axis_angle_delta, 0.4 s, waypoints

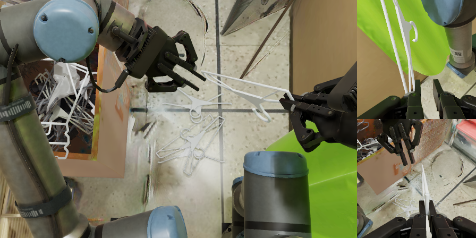R 256 -158 741, 46 48 -75, 77 -64 7, 5. L 341 -11 623, -21 -76 -61, -74 54 -41, 18. Camera 74 0 1211, 30 3 -95, 5 -100 -2

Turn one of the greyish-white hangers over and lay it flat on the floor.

right position: -0.2 0.1 0.0; rotation: 0.46 0.48 -0.75 55.8; gripper: 0.0
left gripper: 1.8
